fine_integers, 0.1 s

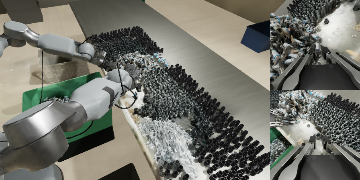R 736 90 109, 51 42 -75, 64 -77 0, 21. L 723 303 14, 64 -23 -73, -60 -75 -29, 19. Camera 447 -501 765, 29 63 -72, 91 -42 0
73551,9047,10908,-25762,-9324,-9687,2058,72282,30345,1403,-26740,11048,-11435,1870

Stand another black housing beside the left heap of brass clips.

72246,12346,10816,-26013,-8843,-9675,0,72438,30394,1034,-26697,11009,-11442,1754
